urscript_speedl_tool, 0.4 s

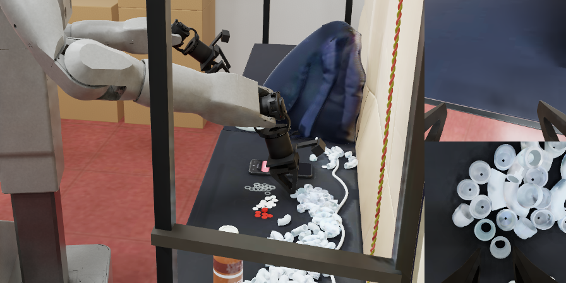R 192 756 1457, 30 95 -6, -21 1 -98, 30. L 51 663 2077, 77 62 13, 5 14 -99, 89. Base. Camera 781, 0 40 92, 100 0 0

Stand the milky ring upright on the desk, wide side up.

speedl(in_tool([-0.020, -0.005, 0.021, -0.01, -0.01, -0.02]), a=5) # right
rq_move(171) # right
speedl(in_tool([0.000, 0.000, 0.000, 0.00, 0.00, 0.00]), a=5) # left
rq_move(2) # left
set_base([0.000, 0.000, 0.000])
